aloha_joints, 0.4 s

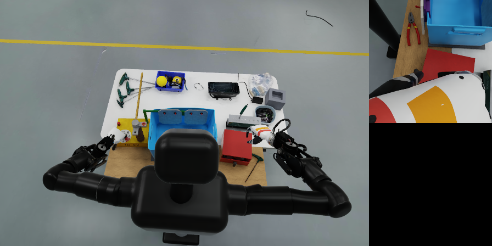R joints 68 -90 1 112 -69 8 1, 340 -311 270, -6 60 -80, 99 11 0, 21, tips -40 129 184, -44 173 202, -47 126 145, -65 132 133, -87 137 128. L joints -21 59 -30 -89 129 -4 10, 365 383 79, 0 -1 -100, 92 -38 0, 74, tips 34 87 195, 36 190 206, 41 119 149, 61 124 139, 84 127 136. Camera -169 -10 1284, 50 2 -87, 6 -100 2
[-0.359, 1.021, -0.523, -1.560, 2.243, -0.064, 0.168, 0.74, 0.034, 0.087, 0.195, 0.036, 0.190, 0.206, 0.041, 0.119, 0.149, 0.061, 0.124, 0.139, 0.084, 0.127, 0.136, 1.180, -1.579, 0.025, 1.957, -1.196, 0.145, 0.024, 0.22, -0.040, 0.129, 0.184, -0.044, 0.173, 0.202, -0.047, 0.126, 0.145, -0.065, 0.132, 0.133, -0.087, 0.137, 0.128]

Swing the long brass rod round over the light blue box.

[-0.374, 1.124, -0.562, -1.664, 2.183, -0.119, 0.159, 0.80, 0.034, 0.088, 0.195, 0.036, 0.190, 0.206, 0.041, 0.119, 0.149, 0.061, 0.124, 0.139, 0.084, 0.127, 0.136, 1.180, -1.579, 0.025, 1.957, -1.196, 0.145, 0.024, 0.28, -0.040, 0.129, 0.184, -0.044, 0.173, 0.202, -0.047, 0.126, 0.145, -0.065, 0.132, 0.133, -0.087, 0.137, 0.128]
